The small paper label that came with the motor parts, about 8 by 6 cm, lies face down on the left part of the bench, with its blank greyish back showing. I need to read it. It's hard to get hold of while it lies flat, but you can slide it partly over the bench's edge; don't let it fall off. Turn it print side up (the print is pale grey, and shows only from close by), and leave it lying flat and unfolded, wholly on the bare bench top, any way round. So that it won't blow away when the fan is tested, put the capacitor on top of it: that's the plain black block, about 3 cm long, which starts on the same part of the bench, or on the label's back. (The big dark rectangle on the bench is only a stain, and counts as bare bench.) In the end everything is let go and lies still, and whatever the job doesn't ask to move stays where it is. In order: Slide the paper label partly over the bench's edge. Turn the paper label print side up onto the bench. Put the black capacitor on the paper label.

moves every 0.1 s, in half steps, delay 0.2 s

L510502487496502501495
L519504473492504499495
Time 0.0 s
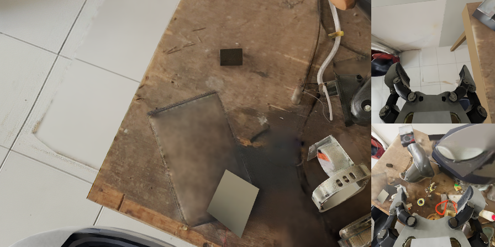C575 R583623286493560580600501509127e556621174 L432650365535562570589501455126e373635255

L543504447483508498485
L557510426477510500488
L570510414474512499480
L575508410473512498486
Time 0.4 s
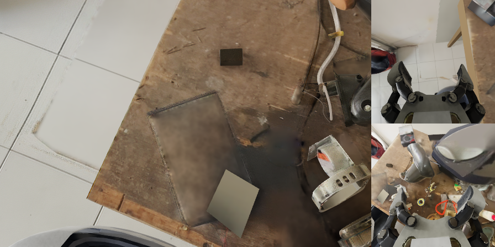C575 R583623286493560580600501509127e556621174 L436651357537568563588497452115e375636255

L575506407473514498478
L575506407473514498485e511496514
L574508409472512499478e507492522
L569510409473514501485
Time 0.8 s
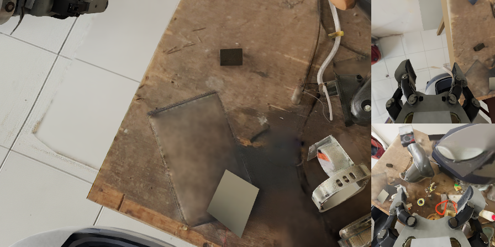C575 R583623286493560580600501509127e556621174 L451654338542579544584485447089e380636255

L572510410472514499478
L569512409473514501486e474466568
L563514411475514504479
L565514410474514502486
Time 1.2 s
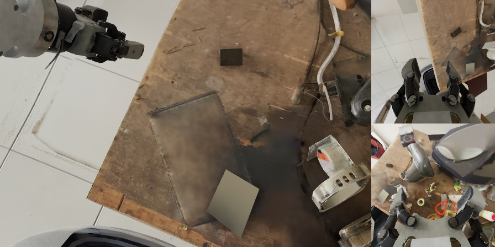C575 R583623286493560580600501509127e556621174 L466656319547586522578472445063e380634261

L568514408471514502478e527482535
L568512411473514501485e535486529
L568512411473514501478
L568514408472514499485
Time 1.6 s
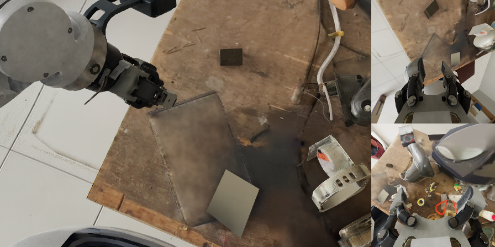C575 R583623286493560580600501509127e556621174 L479659300547588500574461445038e383629270

L570514407470512500480
L568514408471512502487e552492508
L559522419477510500485e540490507
L549532435486508501492
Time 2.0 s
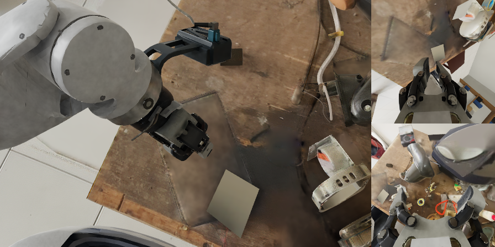C575 R583623286493560580600501509127e556621174 L493661281547585477568449448011e393629270

L534540449491504502500
L527542457
L515536471e504496505
L511526479e501490517
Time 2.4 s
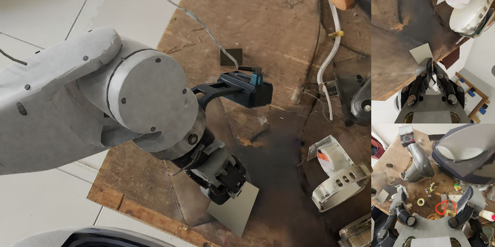C575 R583623286493560580600501509127e556621174 L503667269546583468566444450000e400629269

L502516499
L497508500
hold
hold
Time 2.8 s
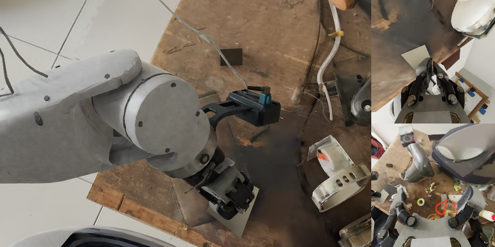C575 R583623286493560580600501509127e556621174 L505671265546583467566444450000e400628269

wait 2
L500510500
L500520500
L500532497
L501538494e500498503
L501532494e499496506
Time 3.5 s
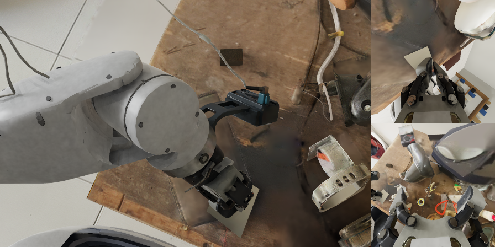C575 R583623286493560580600501509127e556621174 L505673266546583468566444450000e400629269

L497528502
L496518505
L490520507
L481520517500494503500
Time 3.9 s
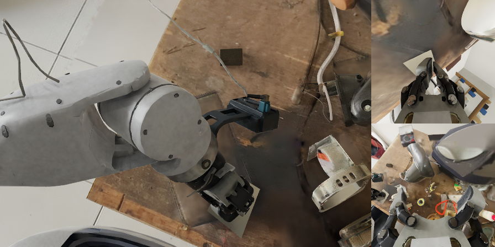C575 R583623286493560580600501509127e556621174 L505678265546582467565443450000e400629269

L469520526501490504500
L461520535502488506500
L458520537500486507500
L458520537499486506500
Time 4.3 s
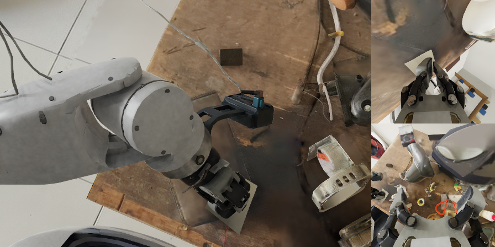C575 R583623286493560580600501509127e556621174 L504678267548581467566442452000e397629269

L457520536501488504500
L458520534501488504500e462498506
L458520534502486506500e462498506
L457520536502488506500
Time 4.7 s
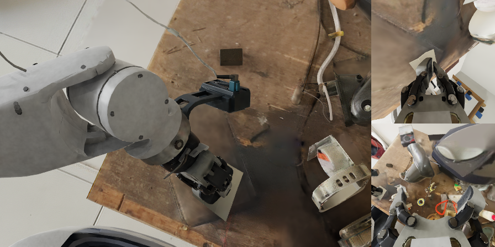C575 R583623286493560580600501509127e556621174 L498678272550581470569442457000e392630269

L457520536502488506500
L457520536502488506500
L458520534499488506500
L458520534499486506500
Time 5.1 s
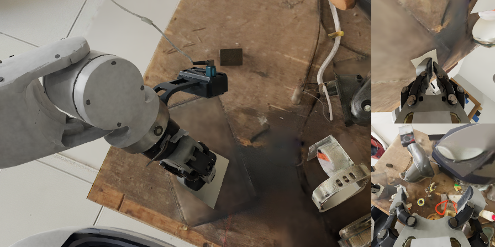C575 R583623286493560580600501509127e556621174 L493678277552581474572442461000e386629270

L457520536502486506500
L456520534502488506500
L456520534499488506500
L457520536499486506500
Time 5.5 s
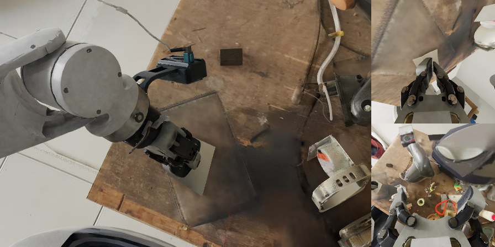C575 R583623286493560580600501509127e556621174 L488678283554581477574442466000e381629269

L457520536502486506500
L456520534502486506500
L456520534499488506500
L456520534499488506500
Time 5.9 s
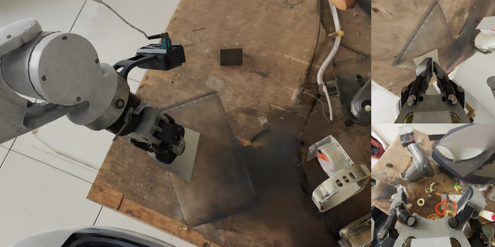C575 R583623286493560580600501509127e556621174 L482678288555581481576442471000e376629269

L456522534500486507500e479504483
L456520534500486507500e481506482
L456520534499486506500
L454522535499488506500
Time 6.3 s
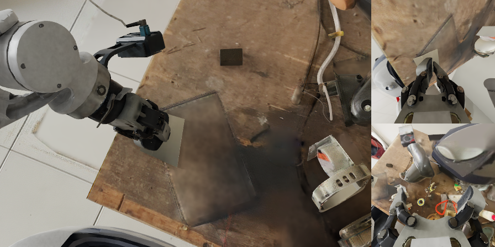C575 R583623286493560580600501509127e556621174 L477678293556581484578442476000e372629267

L454522532500488507500
L454520532502486506500
L453520534502486506500
L459522529499488506500
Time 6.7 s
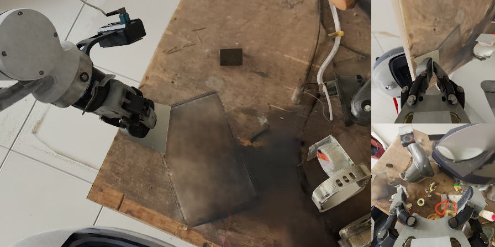C575 R583623286493560580600501509127e556621174 L472678298557581488579442482000e369629265

L464522522499490506500
L474522515499494506500
L477520510500496507500
L480520507500496507500
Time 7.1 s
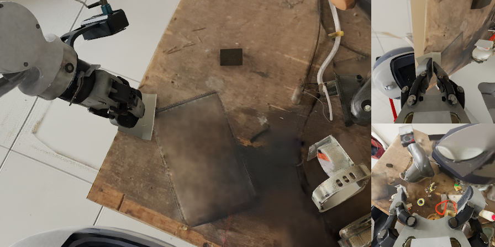C575 R583623286493560580600501509127e556621174 L468678302558581491580441486000e366629264

L480520507500496507500
L480520507500496507500
L480520507500498507500
L480520507500498507500
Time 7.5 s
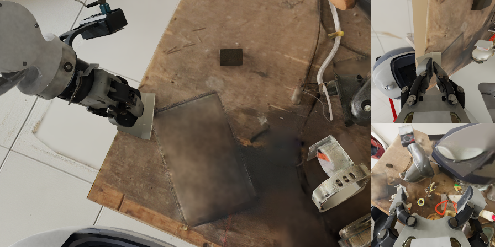C575 R583623286493560580600501509127e556621174 L468678302558581491580441486000e366629264

L480520507500498507500
L482520506499496506500
L482520506499496506500
L482520506499498506500
L484520505499498506500
L484520505499496506500
L492506503500498503500
L502492499500500500500
L495480504498502491514
L490470507496504485506
L470476523493506478505
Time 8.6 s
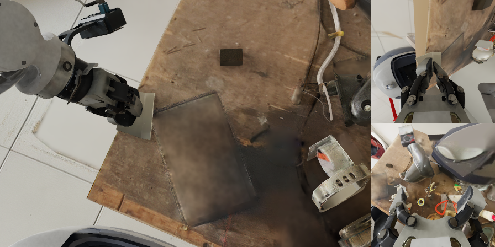C575 R583623286493560580600501509127e556621174 L467677302559580490579441486001e365629264

L456478531491510469500
L444500543490508467517
L449512542490508464517
L468532527490508467536
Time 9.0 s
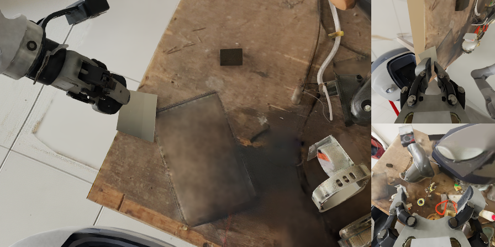C575 R583623286493560580600501509127e556621174 L462671306572567482565426484008e362628263

L485544517490506470528
L502536503490504477529
L505528504493502485515e518498517
L504512502497502492508e505494516
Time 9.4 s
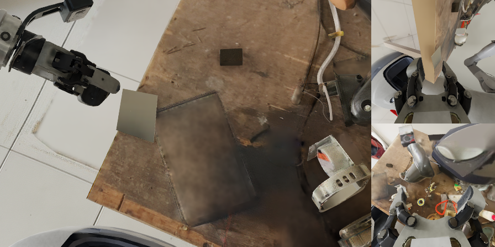C575 R583623286493560580600501509127e556621174 L458676310584547473544412485048e363629263

L497510500
hold
hold
hold
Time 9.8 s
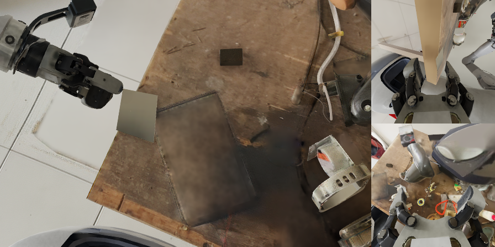C575 R583623286493560580600501509127e556621174 L458679310586542471540409487059e365629264

L508500497
L515500493
L526500488
L532500483
L526498485500502500491
L516498488500502500491e495496506
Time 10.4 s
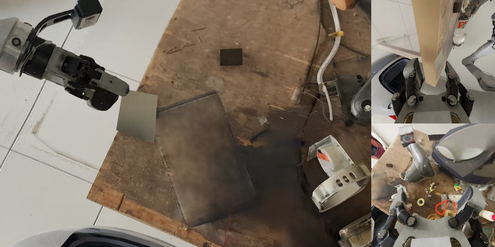C575 R583623286493560580600501509127e556621174 L461679309586542471540409487059e366629264

L504496495500500500477e488492507
L494496499501500502482
L492494503500500500472
L491494502500500500480
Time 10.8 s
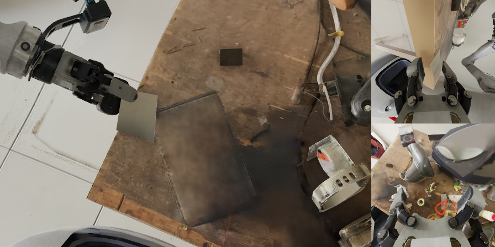C575 R583623286493560580600501509127e556621174 L464678307586542471540409487040e366629265

L491496502500500500480
L494496502500500500490
L497498500500500500487
L497498500500500500492
